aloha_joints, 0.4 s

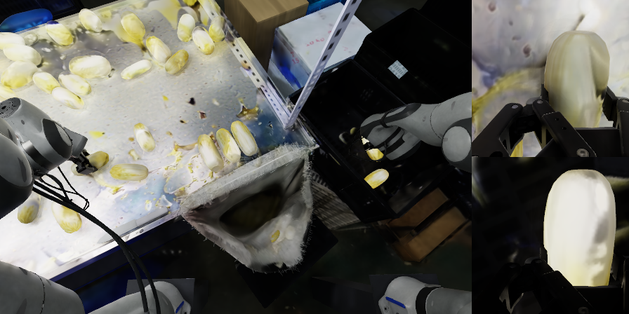R joints -1 62 -5 -105 45 177 122, 590 -497 -177, 18 -5 -98, 18 -98 9, 61. L joints 24 23 8 -131 -7 153 98, 450 645 30, 0 -1 -100, 86 50 0, 54. Camera 132 140 830, 38 -1 -92, -2 -100 0
[0.411, 0.410, 0.139, -2.279, -0.124, 2.676, 1.710, 0.62, -0.016, 1.086, -0.094, -1.826, 0.794, 3.083, 2.129, 0.69]

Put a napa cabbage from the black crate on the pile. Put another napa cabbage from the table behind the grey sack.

[0.393, 0.235, 0.167, -2.289, -0.063, 2.512, 1.667, 0.16, 0.043, 0.865, -0.149, -2.024, 0.802, 3.044, 2.136, 0.23]
